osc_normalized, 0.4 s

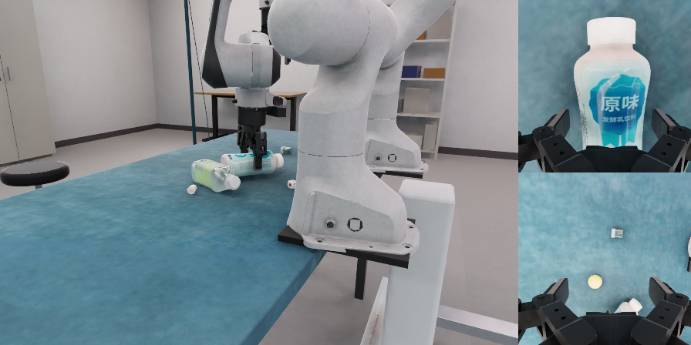R 325 -245 301, -1 -1 -100, -100 -1 1, 85. L 282 -1 32, 2 2 -100, -77 64 0, 85. Camera -152 842 276, 42 -87 -27, -90 -44 0

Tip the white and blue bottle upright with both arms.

[0.000, 0.000, 0.000, 0.000, 0.000, 0.000, -1.00, -0.002, 0.002, 0.001, 0.000, 0.000, 0.000, -1.00]
